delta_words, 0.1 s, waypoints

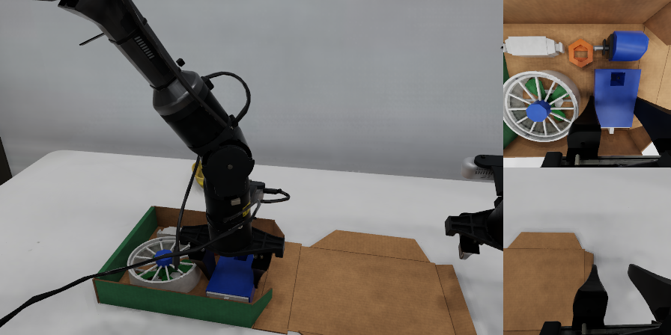R 330 360 457, 11 85 51, 98 -1 -20, 55. L -25 411 468, 4 98 17, 98 0 -21, 64. Camera 435, 0 45 89, 100 0 0

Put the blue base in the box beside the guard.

R left 14 down 1 away 16 tipnear 3 cw 11 tipleft 7 close 1 L right 0 close 35
